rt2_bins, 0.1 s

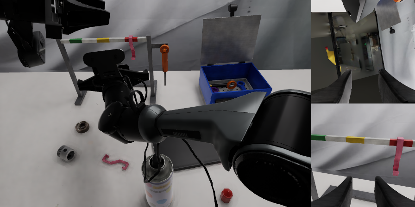R 480 120 189, 97 23 -10, 22 -97 -2, 26. L 379 95 360, 35 -88 -30, 93 33 14, 33. Camera 16 -12 480, 73 4 -68, 1 -100 -5

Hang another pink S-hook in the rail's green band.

0 120 134 128 127 129 137 189 128 128 128 128 128 128 168
